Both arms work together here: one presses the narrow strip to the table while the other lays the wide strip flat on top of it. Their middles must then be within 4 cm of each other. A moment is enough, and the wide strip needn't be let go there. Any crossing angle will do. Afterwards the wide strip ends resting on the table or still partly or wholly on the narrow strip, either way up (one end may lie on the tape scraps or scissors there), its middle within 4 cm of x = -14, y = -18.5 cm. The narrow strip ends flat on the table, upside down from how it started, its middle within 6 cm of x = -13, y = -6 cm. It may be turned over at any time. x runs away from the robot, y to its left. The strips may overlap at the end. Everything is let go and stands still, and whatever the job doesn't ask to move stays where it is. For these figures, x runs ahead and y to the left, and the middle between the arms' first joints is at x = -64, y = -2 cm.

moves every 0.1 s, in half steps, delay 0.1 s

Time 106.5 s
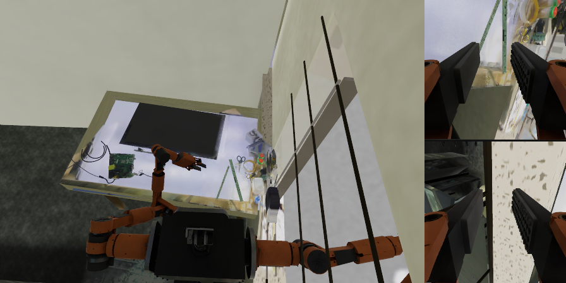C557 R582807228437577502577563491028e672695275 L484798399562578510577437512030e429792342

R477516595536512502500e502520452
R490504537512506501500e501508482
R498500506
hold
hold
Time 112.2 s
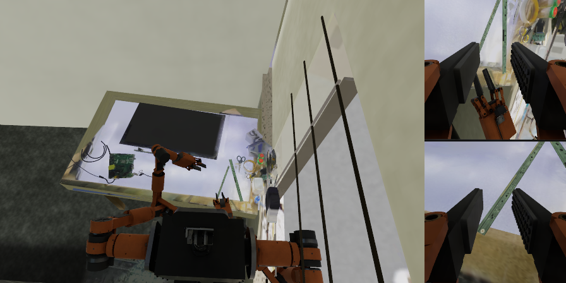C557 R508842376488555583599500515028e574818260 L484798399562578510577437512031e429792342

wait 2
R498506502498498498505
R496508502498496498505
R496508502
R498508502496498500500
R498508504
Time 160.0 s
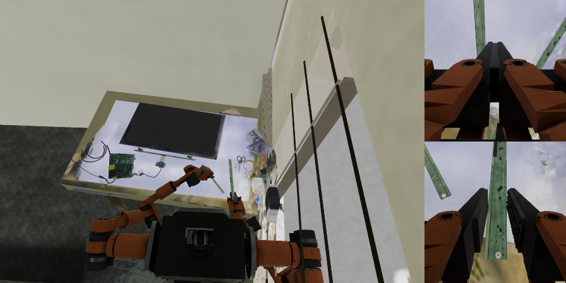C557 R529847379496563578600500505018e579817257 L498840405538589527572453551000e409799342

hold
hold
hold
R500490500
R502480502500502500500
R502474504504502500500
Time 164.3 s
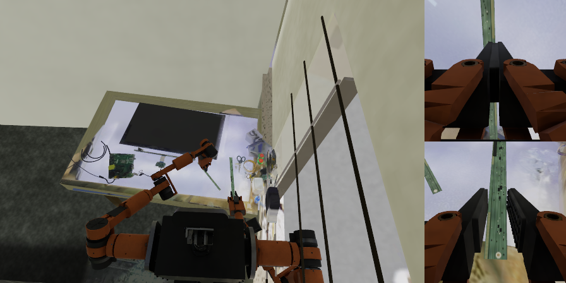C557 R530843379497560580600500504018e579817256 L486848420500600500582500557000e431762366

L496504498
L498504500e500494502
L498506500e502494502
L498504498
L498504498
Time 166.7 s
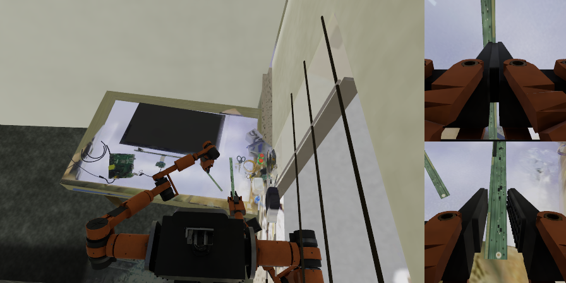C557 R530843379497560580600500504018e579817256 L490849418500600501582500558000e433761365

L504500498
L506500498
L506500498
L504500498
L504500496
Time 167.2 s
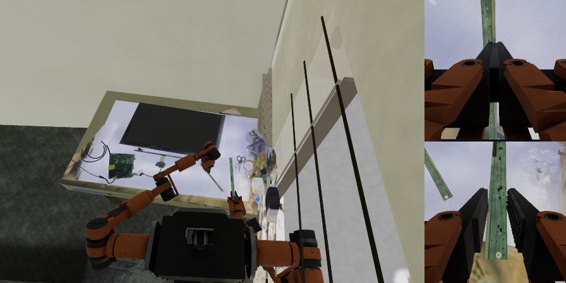C557 R530843379497560580600500504018e579817256 L491849417500600501582500558000e434761365

L504500496
L504500498
L504500498e508488502
Le506488502
hold
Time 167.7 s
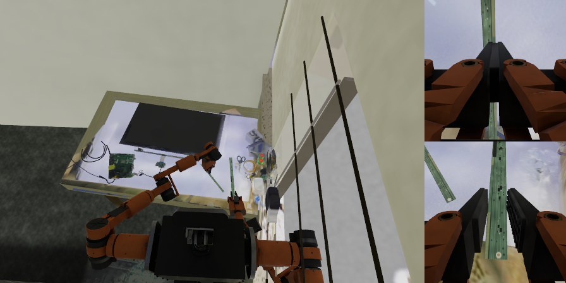C557 R530843379497560580600500504018e578817256 L492849416500600501582500557000e434761365

hold
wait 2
R454504510498492502500e483504519
R367510527500476500500e447508553
R347504530502472500500e437506557
R419494516502486502500e466502532
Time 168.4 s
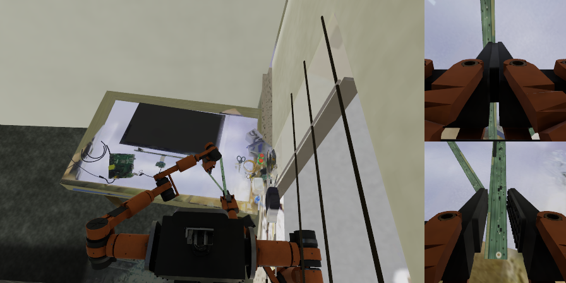C557 R513845382488561578599500515018e574817261 L493849416500600501582500557000e434761365

R482496503
hold
hold
hold
R500502500498500498500
R500506500
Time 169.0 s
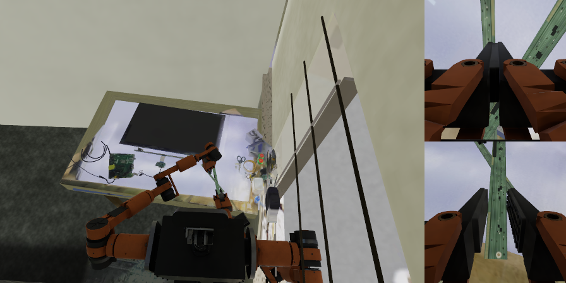C557 R506845383485561578598500519018e570818264 L493849416500600501582500557000e434761365

R500506500496500500500
R500506500 L502500500
R500506500 L500502500
R500506500498498498500
R500506500
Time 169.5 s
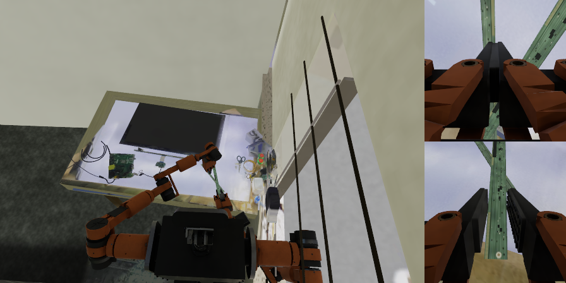C557 R507845383485562577598500519018e570818265 L493849416500600501582500558000e434761365

R500504500498500500500
R500506500496500500500
R498506500
R500504500
R500506500498500498500
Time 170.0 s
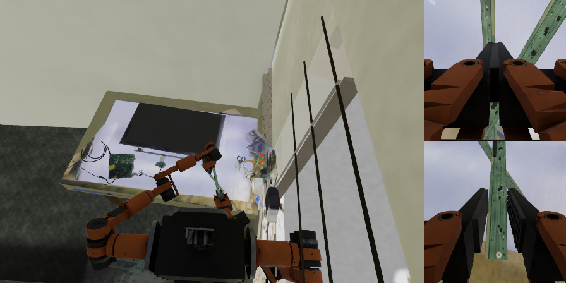C557 R507847383485563576598500519018e569818266 L493849416500600501582500558000e435761365

R500506500e488498501
R500506500496500498500
hold
hold
hold
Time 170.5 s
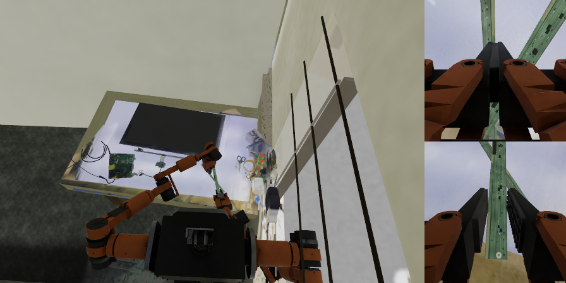C557 R506847384485564575598500519018e568818266 L493849416500600501582500558000e434761365

hold
L500492500
L500484500
L500478500
L500474500
L500474502
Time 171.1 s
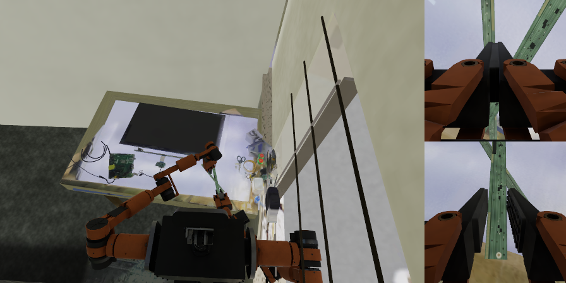C557 R506847384485565575598500519018e568818267 L493846415500600500582500557000e434760365

L500474502498500500530
L500472500498498500530
L500470500500498500525
L500470500500500500507
L500480500
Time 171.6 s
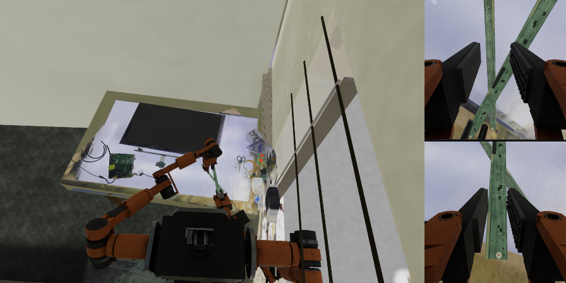C557 R506847384485565575598500519018e568818267 L493839415500600500582500558029e434758367

L500494500
hold
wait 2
R500490500502500502500
R500482500504500502500
R498476502506500500500
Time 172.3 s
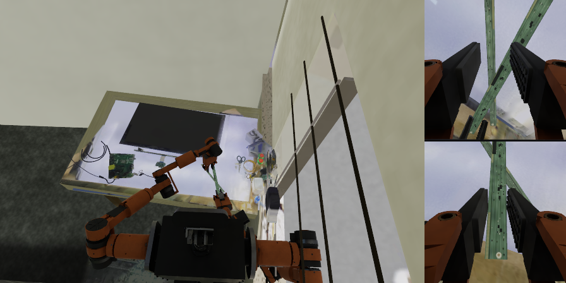C557 R506847383485565575598500520018e568818266 L493837415500600500582500558029e434757367

R500470502506500500500
R500482500
R500494500
hold
hold
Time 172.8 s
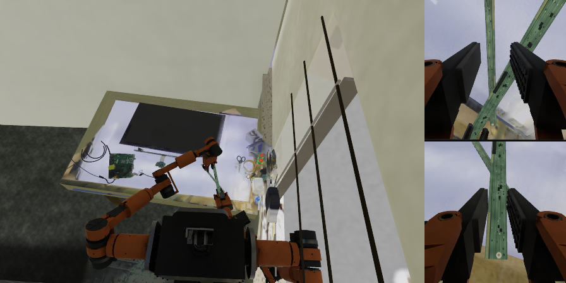C557 R507843384485562577598499519018e568817264 L493837415500600500582500558029e434757367

hold
R546508494498512502500e503496474
R635526475494536502500e506488428
R656532466492540498500e506484420
R583520478494520496500e502490458
R520506493
hold
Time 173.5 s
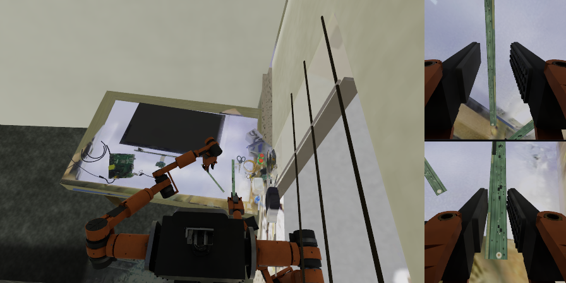C557 R530847379502566575600499498018e569815253 L493837415500600500582500558029e434757367

hold
hold
hold
R500500500500500500516
R500500500500500500516
R500500500500500500512
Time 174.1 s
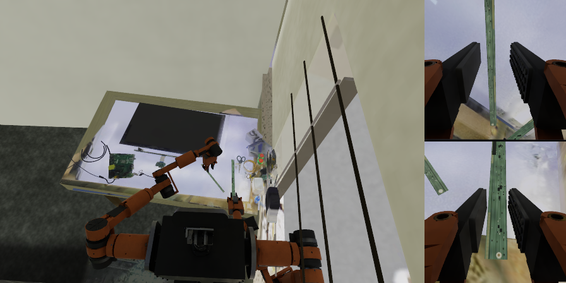C557 R530847379502566575600500498025e568815253 L493837415500600500582500558029e434757367

hold
hold
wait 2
R502488500506500502500
R502476500510500501500
R500472500512500499500
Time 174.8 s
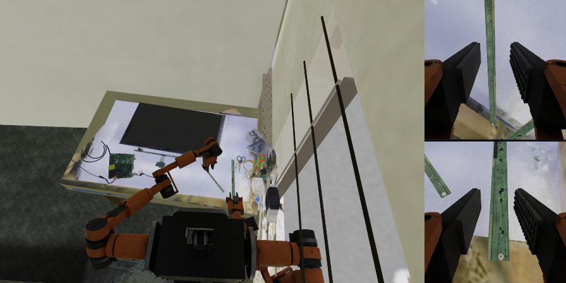C557 R530846379501564577600500498032e569815253 L493837415500600500582500558029e434757367

R500472500512500499500
R500482500506500500500
R502494500
hold
hold
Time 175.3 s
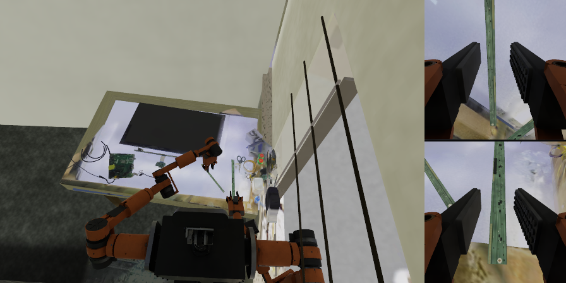C557 R530841379501559581600500498032e570815250 L493837415500600500582500558029e434757367

hold
hold
hold
hold
hold
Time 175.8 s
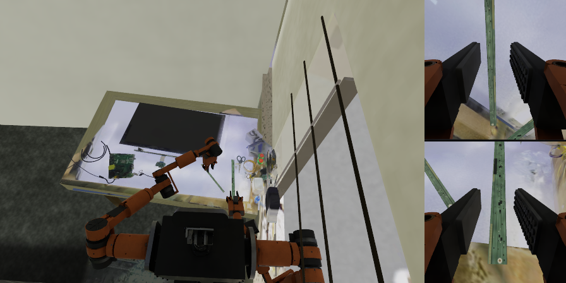C557 R530841379501559581600500498032e570815250 L493837415500600500582500558029e434757367

hold
hold
hold
hold
hold
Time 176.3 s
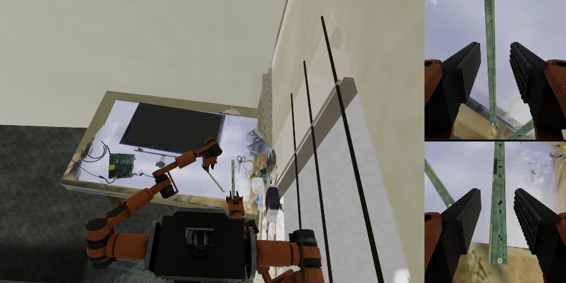C557 R530841379501559581600500498032e570815250 L493837415500600500582500558029e434757367

hold
hold
hold
hold
hold
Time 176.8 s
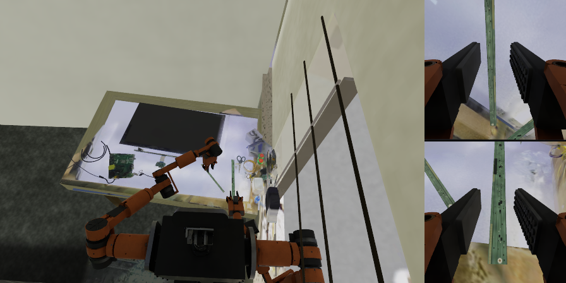C557 R530841379501559581600500498032e570815250 L493837415500600500582500558029e434757367

done
